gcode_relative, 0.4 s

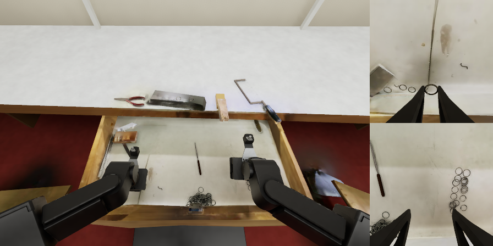R 371 -175 124, 30 -2 -95, -3 -100 2, 59. L 322 198 82, -2 0 -100, -2 -100 0, 19. Base. Camera 219 24 710, 49 0 -87, 0 -100 0

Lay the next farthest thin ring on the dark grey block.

T1 G91 G1 X0.0 Y0.0 Z0.0 A0.0 B0.0 C0.0 S60.4
T2 G91 G1 X83.2 Y-23.2 Z73.8 A-1.1 B-4.6 C-2.3 S12.2
